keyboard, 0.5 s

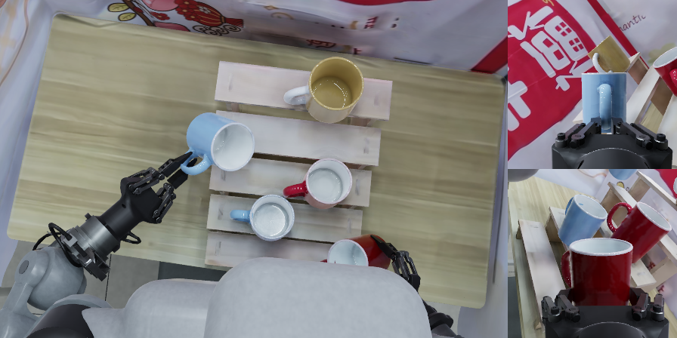R 197 1153 29, -50 53 68, 46 -50 73, 79. L -106 1022 180, 72 12 68, 47 63 -62, 15. Camera 1320, 0 99 16, 100 0 0

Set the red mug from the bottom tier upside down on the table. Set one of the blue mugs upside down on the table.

R> d43 r18 w40 i5 q3 l15 x41 L> a35 f8 w10 i9 q5 j13 x15
